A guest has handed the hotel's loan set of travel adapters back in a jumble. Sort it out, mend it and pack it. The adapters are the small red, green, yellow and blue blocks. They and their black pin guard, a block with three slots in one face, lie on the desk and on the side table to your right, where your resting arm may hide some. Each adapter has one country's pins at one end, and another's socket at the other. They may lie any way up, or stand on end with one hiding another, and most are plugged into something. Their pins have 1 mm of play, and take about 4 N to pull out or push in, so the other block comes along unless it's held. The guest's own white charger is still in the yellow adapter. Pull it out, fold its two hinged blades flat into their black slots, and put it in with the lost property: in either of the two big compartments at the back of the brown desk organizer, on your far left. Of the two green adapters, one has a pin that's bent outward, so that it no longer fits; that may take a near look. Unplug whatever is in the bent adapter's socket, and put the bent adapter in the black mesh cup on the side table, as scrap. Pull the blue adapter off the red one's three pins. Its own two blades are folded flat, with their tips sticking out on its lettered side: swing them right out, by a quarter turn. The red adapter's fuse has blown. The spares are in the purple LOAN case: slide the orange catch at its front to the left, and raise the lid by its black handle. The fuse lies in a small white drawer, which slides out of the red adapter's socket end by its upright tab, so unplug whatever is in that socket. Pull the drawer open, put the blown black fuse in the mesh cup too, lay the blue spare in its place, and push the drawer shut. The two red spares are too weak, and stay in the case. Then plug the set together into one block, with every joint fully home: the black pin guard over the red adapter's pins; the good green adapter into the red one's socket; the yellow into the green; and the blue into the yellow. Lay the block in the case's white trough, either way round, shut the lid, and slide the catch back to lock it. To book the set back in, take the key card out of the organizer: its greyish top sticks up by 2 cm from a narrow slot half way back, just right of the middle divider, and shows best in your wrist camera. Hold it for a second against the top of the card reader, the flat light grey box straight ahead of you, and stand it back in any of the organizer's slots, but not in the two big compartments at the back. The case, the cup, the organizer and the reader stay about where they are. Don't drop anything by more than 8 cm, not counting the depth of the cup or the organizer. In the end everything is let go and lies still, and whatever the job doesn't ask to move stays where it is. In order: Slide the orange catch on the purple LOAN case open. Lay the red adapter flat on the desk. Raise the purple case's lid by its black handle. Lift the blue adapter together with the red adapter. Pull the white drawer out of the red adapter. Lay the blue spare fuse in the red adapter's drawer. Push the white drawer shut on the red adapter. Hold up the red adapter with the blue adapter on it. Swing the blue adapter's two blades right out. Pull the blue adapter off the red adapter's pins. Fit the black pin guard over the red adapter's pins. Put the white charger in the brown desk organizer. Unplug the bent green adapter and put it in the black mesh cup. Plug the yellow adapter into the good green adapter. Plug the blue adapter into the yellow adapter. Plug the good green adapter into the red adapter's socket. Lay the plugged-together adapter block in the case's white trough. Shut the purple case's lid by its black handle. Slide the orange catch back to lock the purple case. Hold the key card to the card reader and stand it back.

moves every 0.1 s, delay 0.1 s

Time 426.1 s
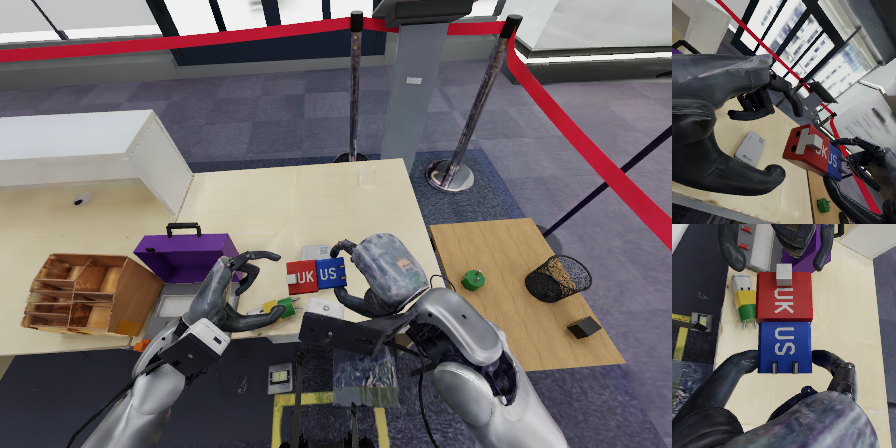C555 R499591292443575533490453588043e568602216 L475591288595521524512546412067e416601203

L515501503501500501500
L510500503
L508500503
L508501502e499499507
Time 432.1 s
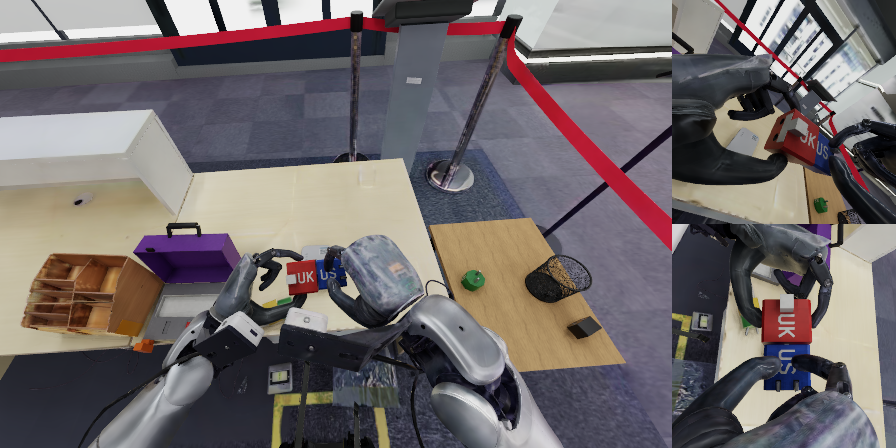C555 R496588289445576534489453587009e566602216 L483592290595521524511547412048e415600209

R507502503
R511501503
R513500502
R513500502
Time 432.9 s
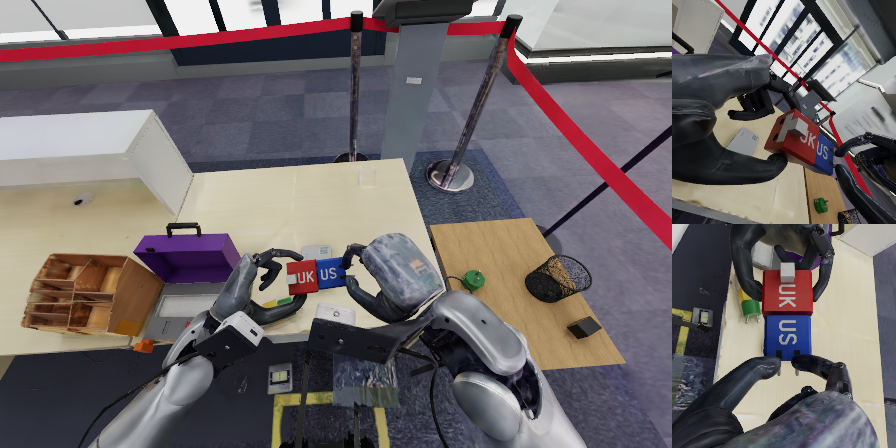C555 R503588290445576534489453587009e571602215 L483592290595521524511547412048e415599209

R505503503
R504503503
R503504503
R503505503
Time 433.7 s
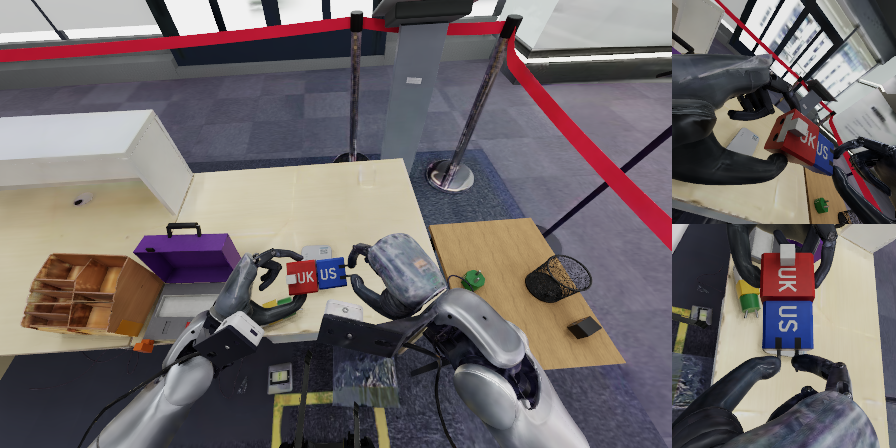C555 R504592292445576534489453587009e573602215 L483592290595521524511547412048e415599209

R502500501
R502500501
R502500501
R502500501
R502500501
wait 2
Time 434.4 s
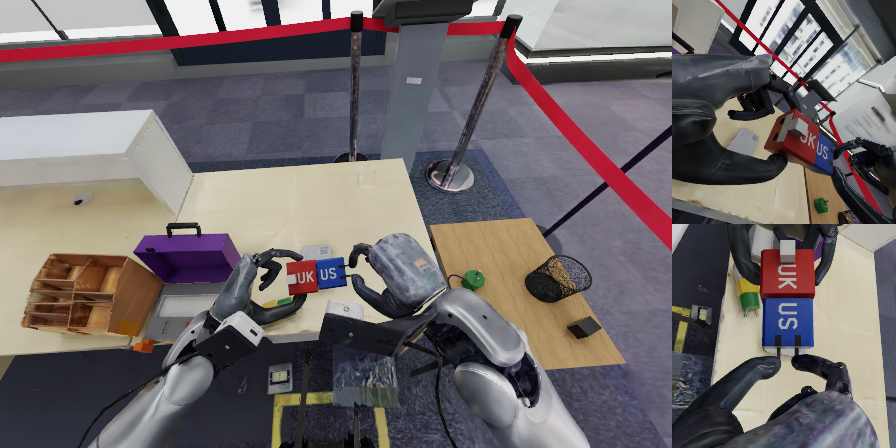C555 R505592292445576534489453587009e574602215 L483592290595521524511547412048e415599209

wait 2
R508490496
R514481492
R514479491
R510486493
R502491495500499500520
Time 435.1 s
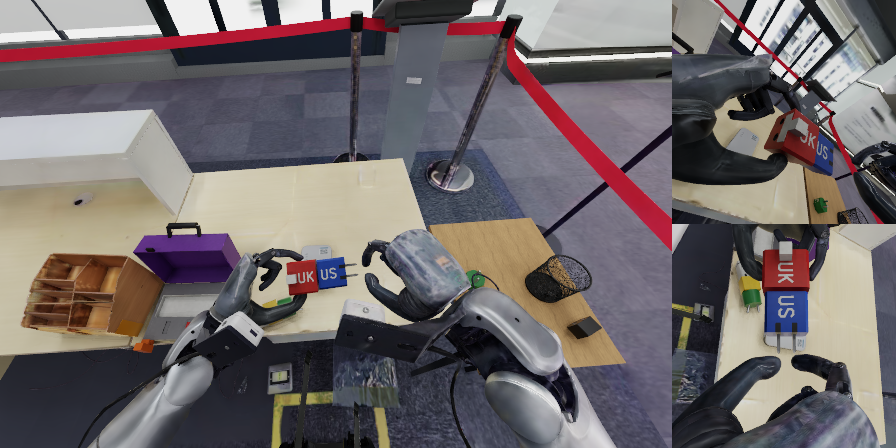C555 R511585290445576534489453588009e576602215 L483592290595521524511547413048e415599209

R495494496500499500520
R490494497501500500532
R488496497501500500526
R490497497501499501513
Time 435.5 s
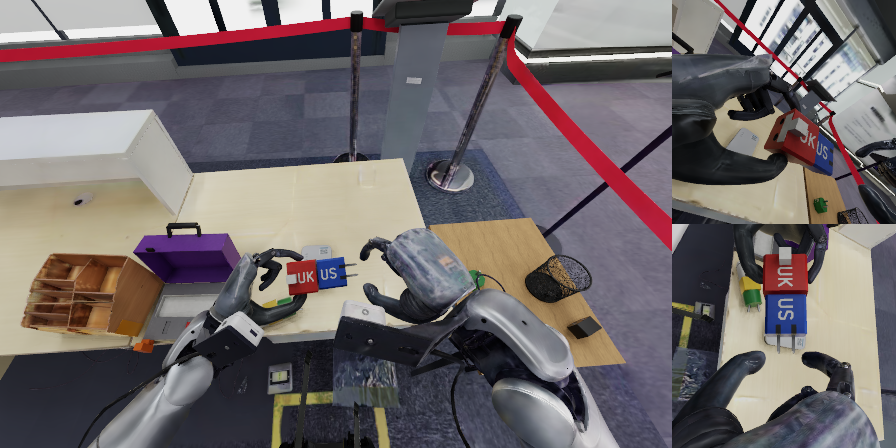C555 R509584289447577535489453588039e575602215 L483592290595521524511547413047e415599209

R492498498501499501522
R491499498501499500521 Le495498503
R491499498500499500511 Le494498504
R492498498 L498500501
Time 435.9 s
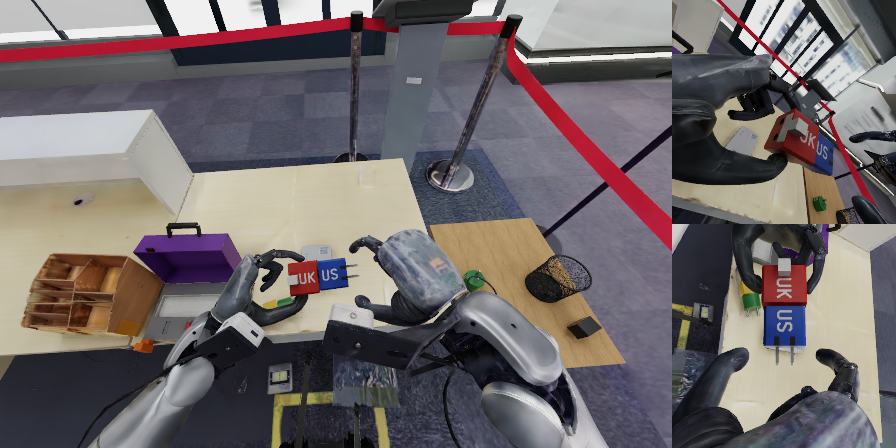C555 R506584288447577535489453587064e573602215 L483592290595521523511547412047e415599210

R492498498
R492498498501500500500
R493498499
R494498499
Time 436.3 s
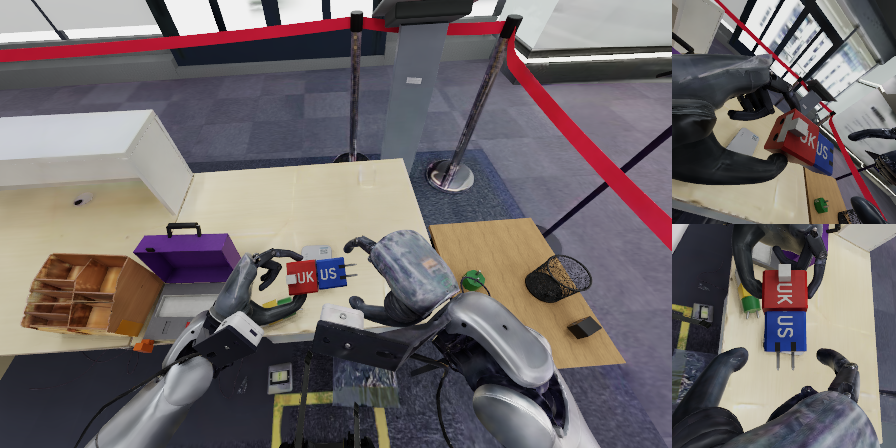C555 R504584288447577536490453587064e572602215 L483592290595521523511547412047e414599210

R496499499
R497499498
R497499498
R498499498
R498499499
R498499499
R498499499
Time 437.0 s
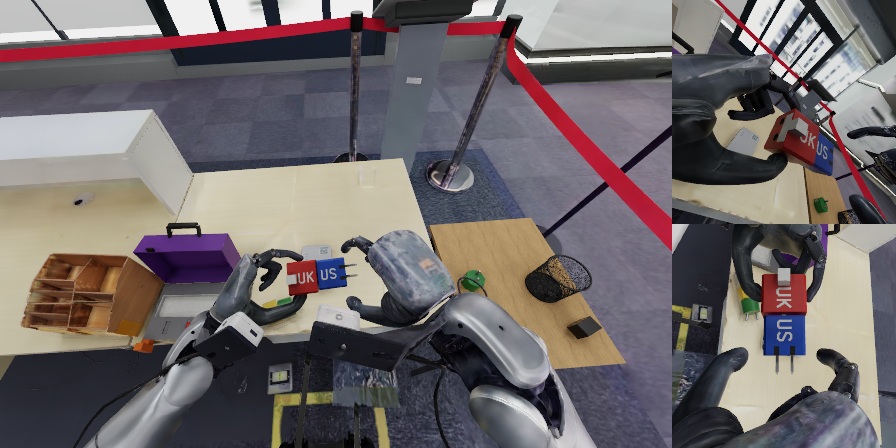C555 R504583288447577536489452587064e571602215 L483592290595521524511547412047e414599210

hold
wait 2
R496506503500499501500
R493511506499498503500
R493513507499498502500
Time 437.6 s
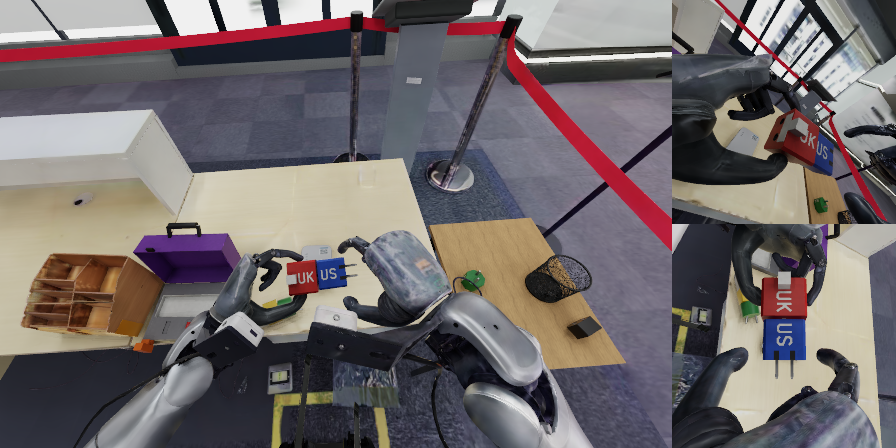C555 R502586289444576534489452587064e571602215 L483592290595521524511547412047e414599210

R495508505499499502500
R496506503
R496506503
R496506502
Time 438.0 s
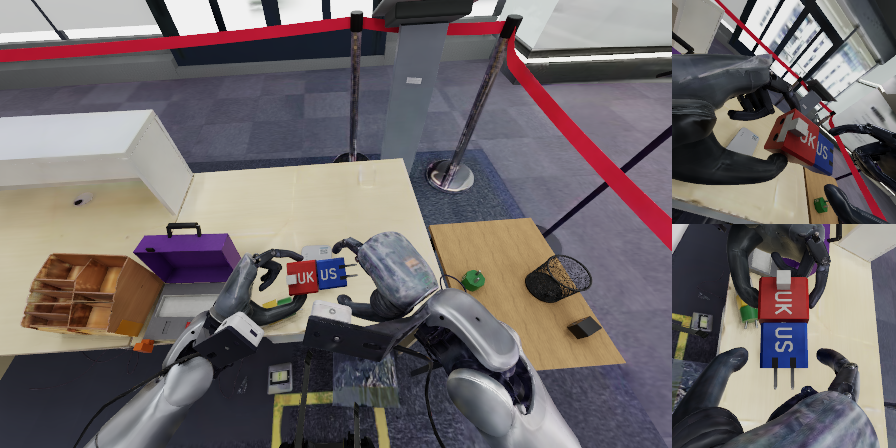C555 R500589291443575533489453588064e570602216 L483592290595521524511547412047e414599210

R496505502
R497504502
R497504503
R497504503
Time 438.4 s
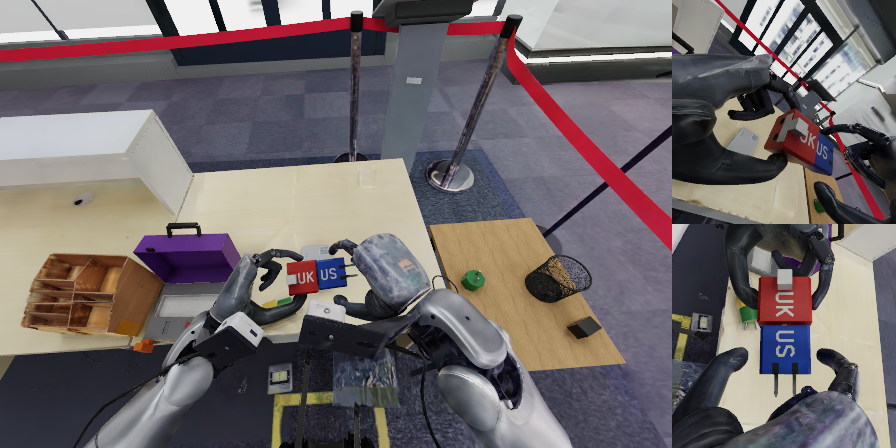C555 R499591291443575533489453588064e569602216 L483592290595521524511547412047e414599210

R498502501500500500491
R499501500500500500491
R500500500501500500481
R500500500500500500481
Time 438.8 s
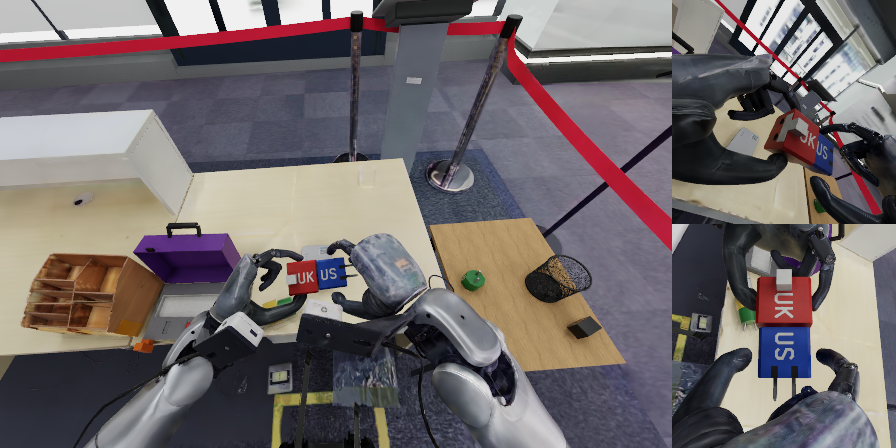C555 R498591292443575534489452587048e569602216 L483592290595521524511547412047e414599210

R500501500500500499481
R500501501500500499481
R500501501500500500491
R501501500500500500491
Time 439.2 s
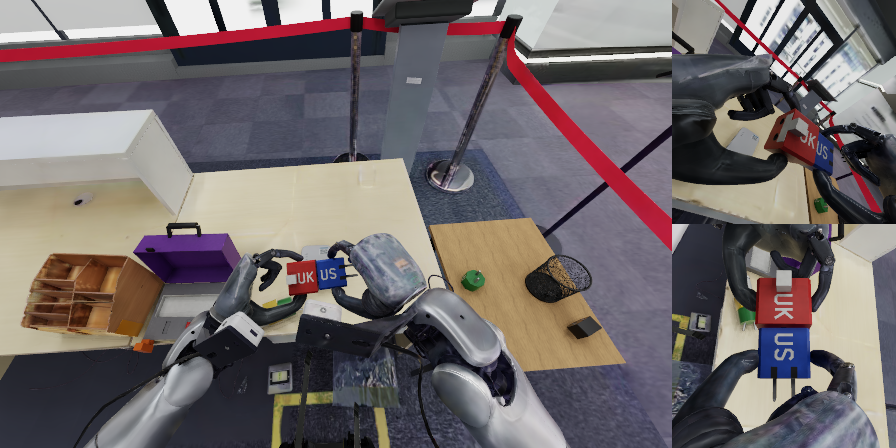C555 R498591292443575534489452587044e569602216 L483592290595521524511547412047e414599210

R501501500500500500491
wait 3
R504501501 L497500500
R507501501 L494500499
R509500502 L492499499
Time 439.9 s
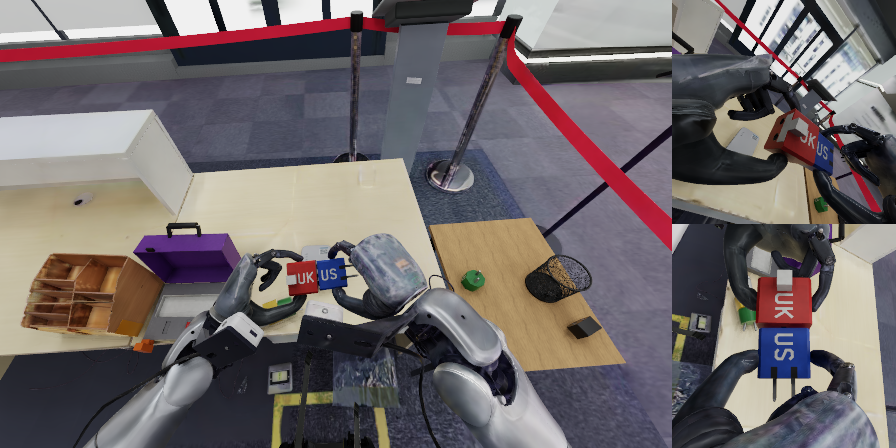C555 R499591292442575533489452587044e569602216 L483592290595521523511547412047e413599210

R506500501 L494500500
R504500501 L495500500
R504500501 L495500499
R506500501 L494501499
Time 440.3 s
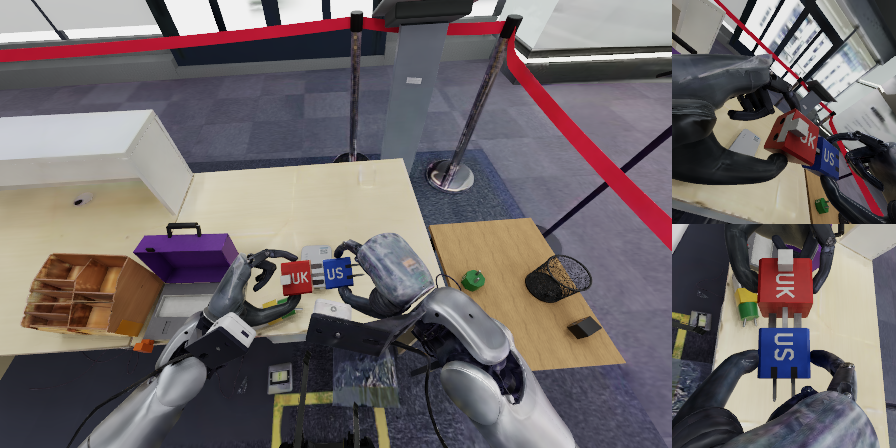C555 R501591292443575533489453587044e571602216 L481591290595521524511547413047e412599209

R505499501 L494503499
R504498500 L494503499
R502497500 L497502500
R500497500 L499502500
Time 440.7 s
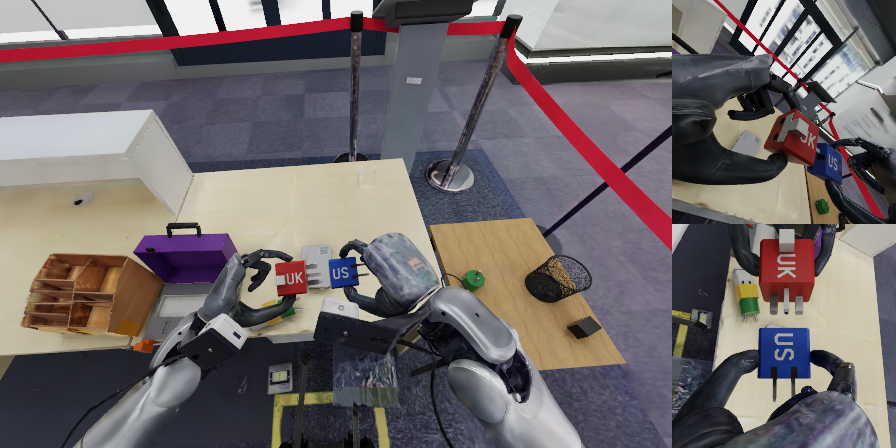C555 R503592292443575533489453587044e572602216 L479592289595521524511547413047e411599209

R499497500 L499502500
R499497500 L499502500
R499497500 L499502500
R499498500
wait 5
R497514500496501499490 L501494501496503501490
R494529500492502499490 L501488502492506502490
R492537499490503499490 L500482503493507502490
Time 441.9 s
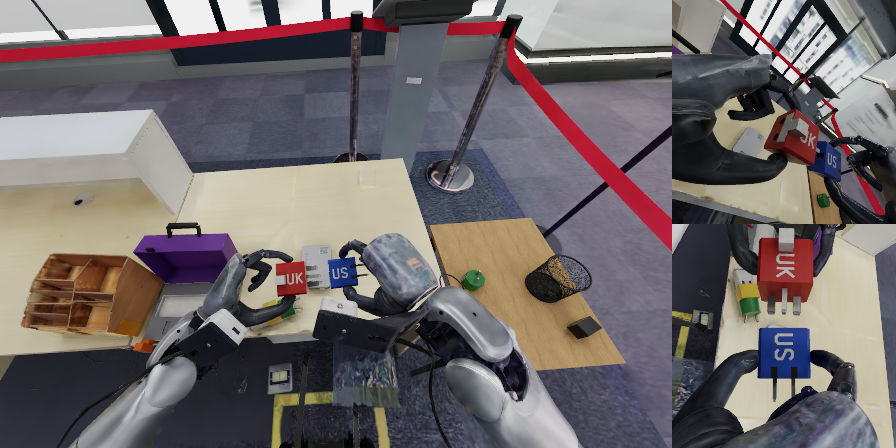C555 R502596293444577531490457590044e570602215 L479591289596524518507540409047e409598210

R491537499490503499490 L500486504494507503490
R491537498490502498490 L500489504493507503490
R491536498490502498490 L500490504493506502490
R491536499490503499490 L501493504493506502490
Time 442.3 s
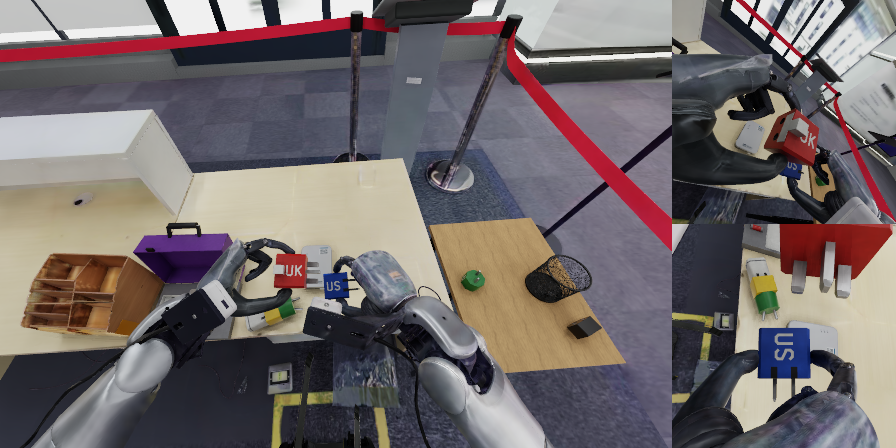C555 R498611293446582522493470595044e566602213 L479587291596528505496529404047e405596215

R491536499490503499490 L501496503493507503490
R492536498490503499490 L500498504493507503490
R492535498490503499490 L500502505493507503490
R492535499490503498490e493497508 L501505505492506503490
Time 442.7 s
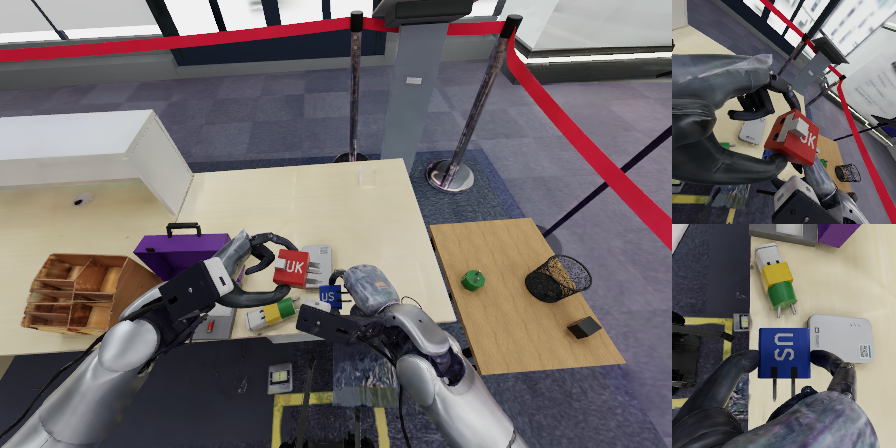C555 R495626292448585512497484599044e562602214 L480587291595531491485517403047e404593220

R492534500491503499490e493496511 L501507504492506503490
R492534500492502498490 L501511504492507502490
R492532500492501499490 L501513504492507502490
R492526500493501499490 L502511504494506502490
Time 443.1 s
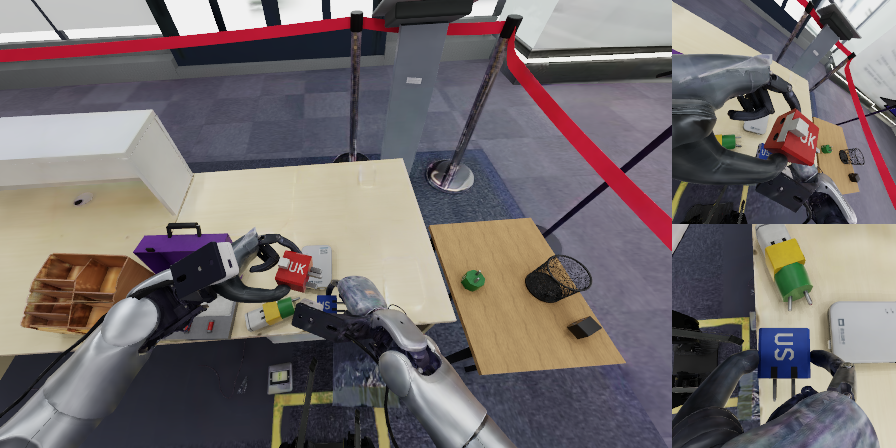C555 R492640292450587503500496600044e558600217 L480592292592532478475503403047e404591224

R496518501495502499490 L502506503496504501490
R498514500 L502501502
R499514500e501497509 L502499501
R500513500e502497509
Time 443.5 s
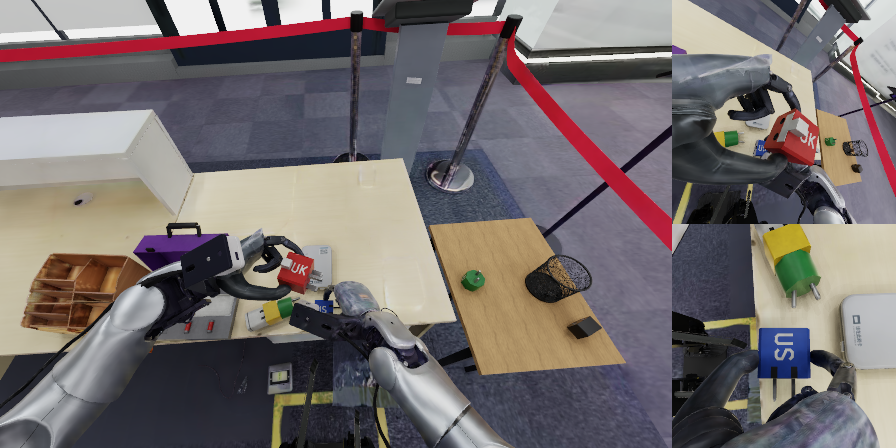C555 R490647292450587500502501600044e555599220 L480594293591532474472499404047e404589226

R502508501
R501507500
R500507499
R500507499
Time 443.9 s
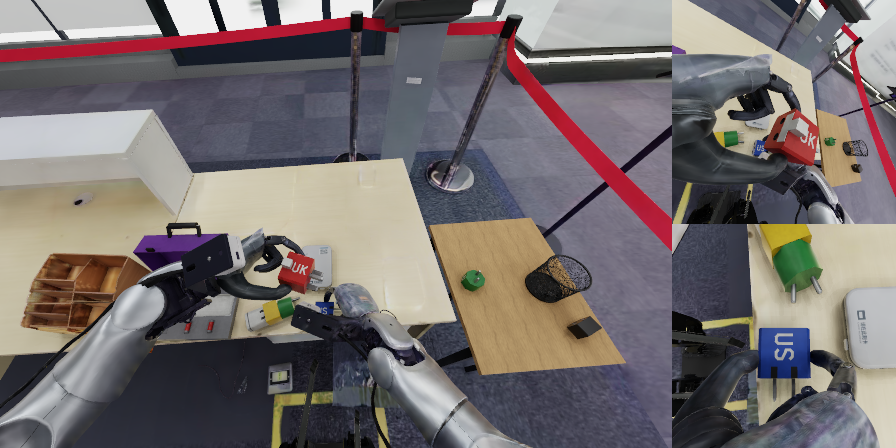C555 R491650293451587501502500600044e555598222 L480594293591532473472499404047e404589226

R500506499
R500506499
R500506499
R500505500e502498507
